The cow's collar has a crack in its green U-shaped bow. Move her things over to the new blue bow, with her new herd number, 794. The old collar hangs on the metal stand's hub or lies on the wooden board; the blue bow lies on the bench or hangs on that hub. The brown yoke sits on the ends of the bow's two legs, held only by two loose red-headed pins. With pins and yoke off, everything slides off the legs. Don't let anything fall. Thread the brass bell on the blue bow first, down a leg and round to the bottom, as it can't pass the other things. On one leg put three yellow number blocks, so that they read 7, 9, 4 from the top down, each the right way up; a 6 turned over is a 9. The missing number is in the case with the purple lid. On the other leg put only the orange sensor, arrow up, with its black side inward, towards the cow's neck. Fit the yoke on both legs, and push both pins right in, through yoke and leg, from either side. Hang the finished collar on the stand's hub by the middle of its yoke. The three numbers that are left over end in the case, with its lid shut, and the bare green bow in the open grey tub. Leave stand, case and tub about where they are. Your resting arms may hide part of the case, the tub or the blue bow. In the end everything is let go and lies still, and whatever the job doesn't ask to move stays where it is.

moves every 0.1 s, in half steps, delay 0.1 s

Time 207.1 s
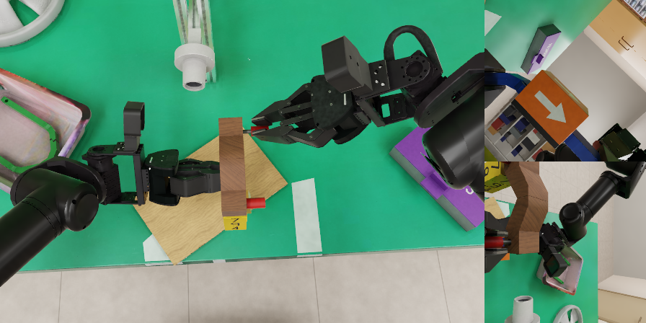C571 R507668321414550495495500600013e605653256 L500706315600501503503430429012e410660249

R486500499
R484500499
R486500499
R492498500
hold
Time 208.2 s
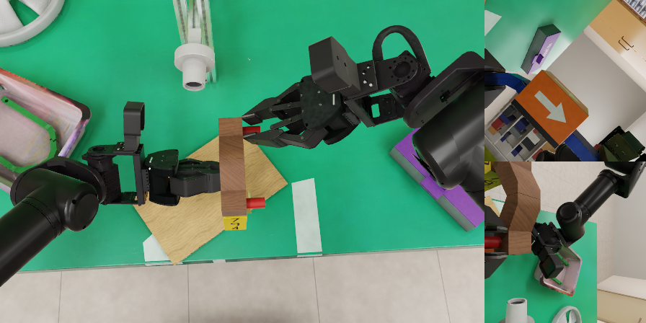C571 R503667320414550495495500600025e603653257 L500706315600501503503430429012e410660249

hold
hold
hold
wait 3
R530500500
R560500499
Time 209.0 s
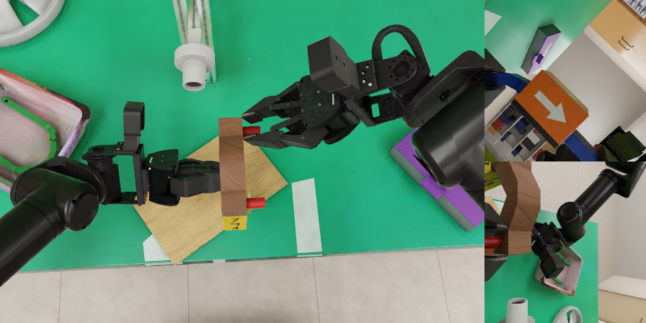C571 R504667320414551495494500600028e604653257 L500706315600501503503430429012e410660249

R574500502
R574502494
R575502488
R571502488
R571502486 L494502506502490500490
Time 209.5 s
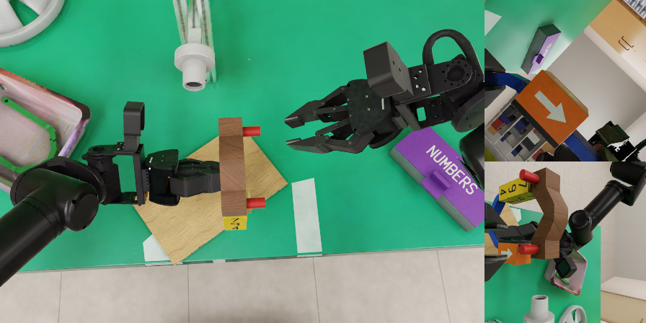C571 R520667318414551495494500600028e613651249 L500706315600501503503430429012e409660249

R573502484 L489502509502478500490
R573502486 L483502509500476498490
R571502484 L484502507500476498490
R575502482 L483502509500474498490
R571502484 L484500507500476498490
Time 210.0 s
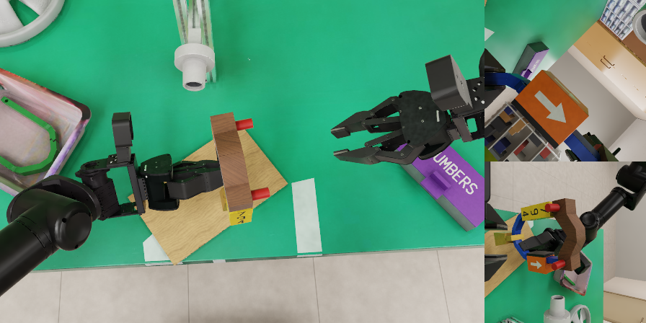C571 R537667314414551495494500600028e622648240 L498707318598502521516430430012e404661243

R542504492 L481502509500472498490
R516502499 L479502511500466498490
L477504511500464498490
L479504509500464498490
L479502511502462498490
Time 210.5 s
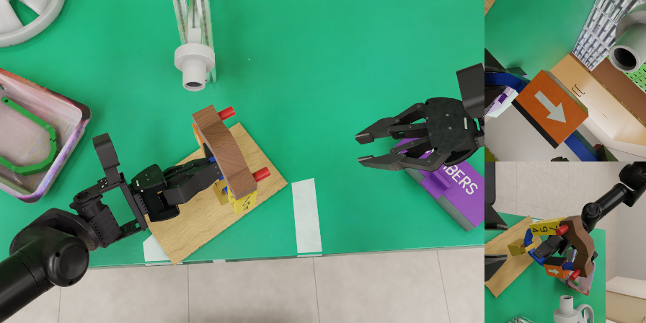C571 R544668312414551495494500600028e626646236 L493708322587501549536431437012e398664234

L479504511502464496490
L479506511500464496490
L479506513500464498490e510534467
L483504511502464498490e518538469
L481506515502462498490
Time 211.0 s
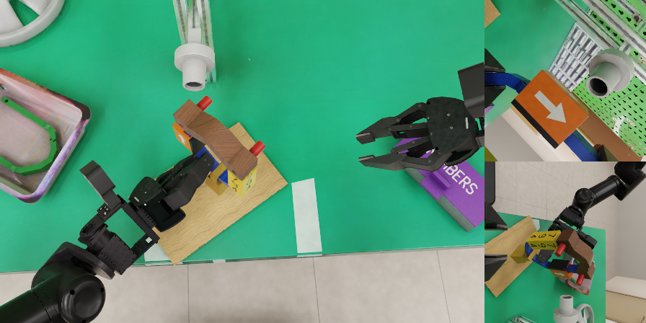C571 R544667312414551495494500600028e626646236 L487709326566500575554431452012e399670227

L481510517500464498490
L483508519502464498490
L479510523502464498490
L481514523502464498490
L478518529502462498490
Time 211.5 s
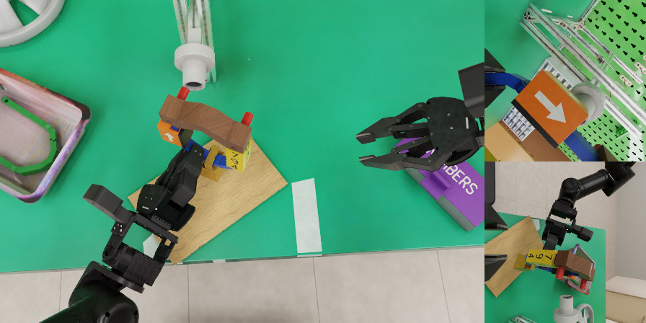C571 R544667313414551495494500600028e626646236 L481712332538499593566430473012e408679224

L480520531502462498490
L480520535502464500490
L478520539504464500490
L481514553504472500490e585522519
L491508558502482500490
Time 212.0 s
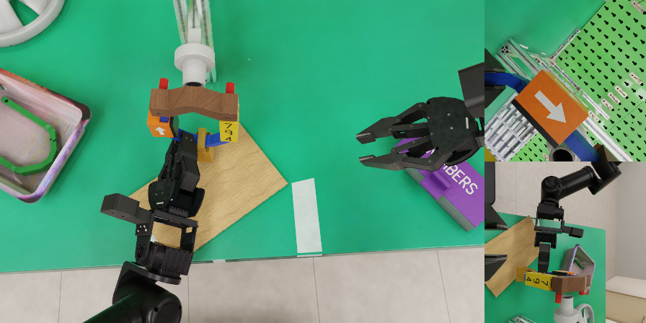C571 R544667313414551495494500600028e626646236 L475718341506499600571430495012e425687227

L491500548502488500490
L496496540502494500490
L500492536
L500490532
L500490528
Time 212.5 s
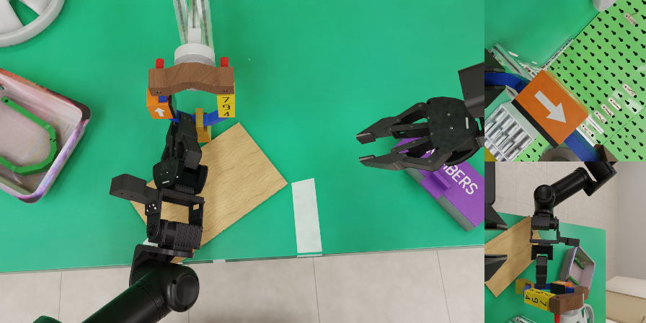C571 R544667313414551495494500600028e626646236 L473720351499499600571429500012e436688231

L501492522
L501492518
L501498514
L501502510
L502506508
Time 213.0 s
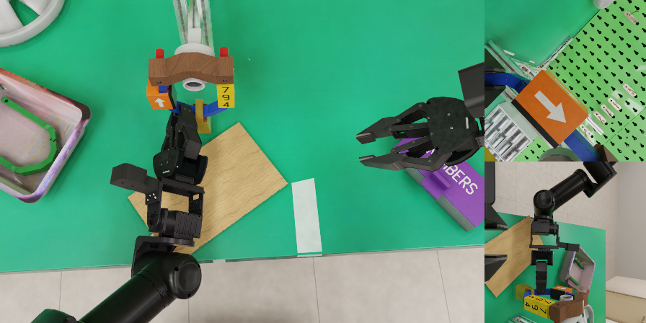C571 R544667313414551495494500600028e626646236 L473720356499499600571429500012e439687234

L502504508
L500504506
hold
hold
hold
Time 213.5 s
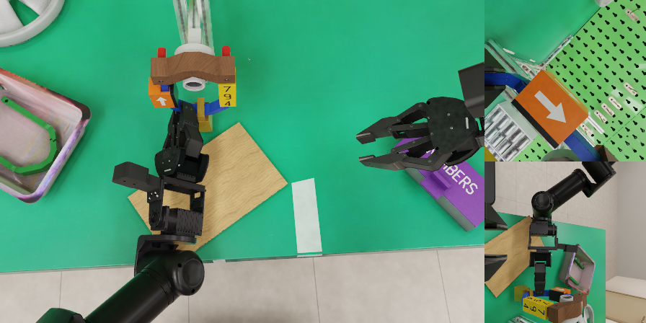C571 R544667313414551495494500600028e626646236 L474721357499498600571429499012e442687235

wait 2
L498500500500500502519
L498500500500500502519
L500500498500500500515
L502504496500500500505
L500504498
L500504498
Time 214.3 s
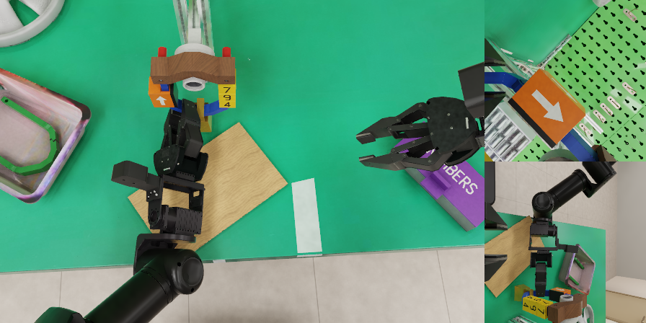C571 R544667313414551495494500600028e626646236 L473721357499497600571430499029e441687235

hold
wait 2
L502500470
L501500442
L490496429
L478484435
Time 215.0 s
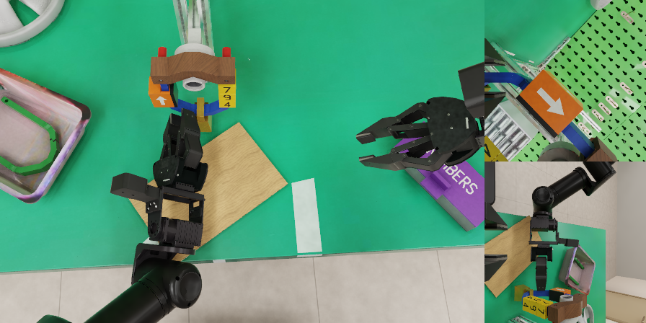C571 R544667313414551495494500600028e626646236 L473720350498497600571430499029e436688231

L475478445
L465466438
L454454427
L465470452
L491492481
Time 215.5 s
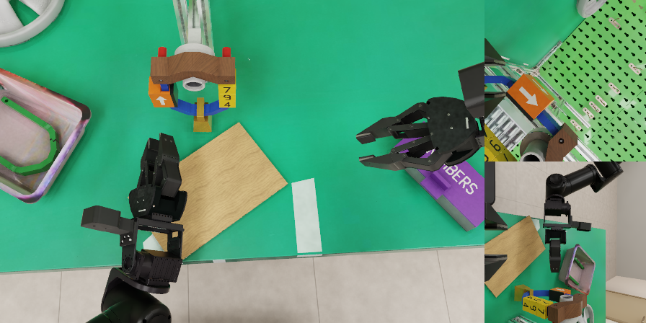C571 R544667313414551495494500600028e626646236 L464712335498497600571430499029e418686222

L504500496
hold
hold
hold
hold
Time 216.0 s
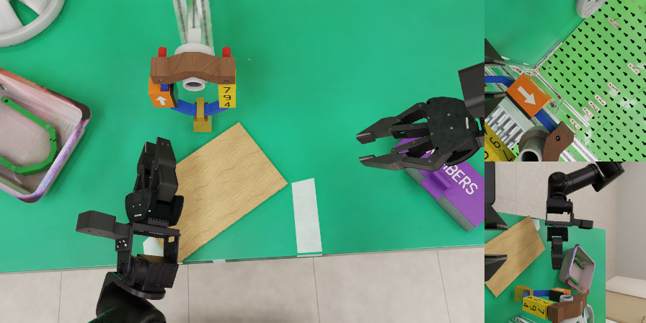C571 R544667313414551495494500600028e626646236 L464711334499497600571430499029e416686221

hold
hold
hold
hold
hold
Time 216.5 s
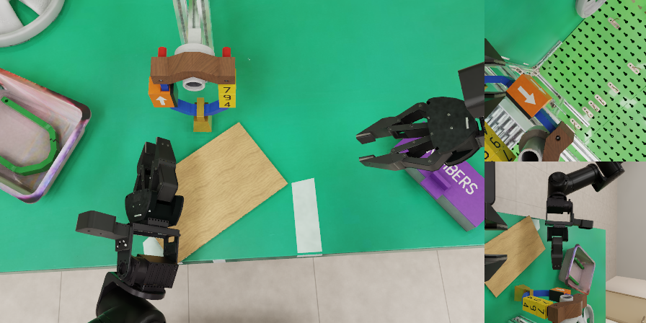C571 R544667313414551495494500600028e626646236 L464711334499497600571430499029e416686221

hold
hold
hold
hold
hold
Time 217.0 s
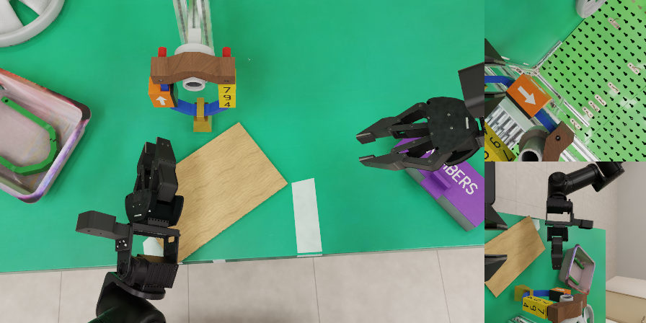C571 R544667313414551495494500600028e626646236 L464711334499497600571430499029e416686221

done
